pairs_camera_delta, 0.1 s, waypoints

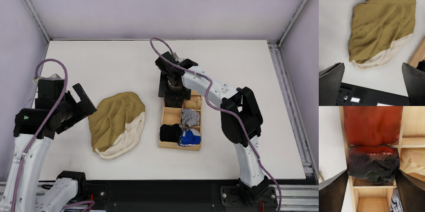R 59 -37 1032, 2 12 99, 99 10 -3, 69. L -260 24 824, -2 -17 99, 85 -52 -7, 86. Camera 947, 0 -50 -87

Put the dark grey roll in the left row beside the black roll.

R: position x=+1 y=+0 z=+2 rotation rx=+0.1 ry=+0.8 rz=+0.1 grip=+1 | L: position x=+0 y=+0 z=+0 rotation rx=+0.0 ry=+0.0 rz=+0.1 grip=+1
